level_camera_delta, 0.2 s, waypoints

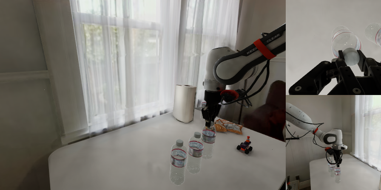R 318 334 603, 0 100 -3, -81 -2 -59, 27. Camera 536, 0 29 96, 100 1 0

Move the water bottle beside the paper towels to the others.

R496500488504501500473
